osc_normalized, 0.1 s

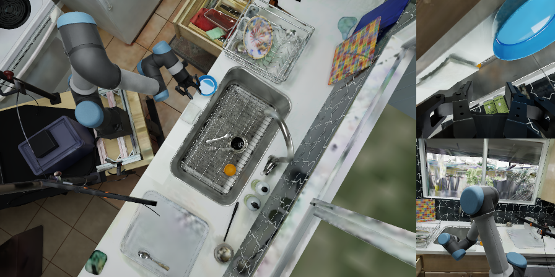R 502 2 328, 35 -72 -61, 92 15 35, 45. Camera 474 -352 1576, 3 9 -100, 96 -26 0

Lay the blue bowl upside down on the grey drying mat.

[0.013, 0.035, 0.010, -0.080, -0.021, 0.126, -0.07]
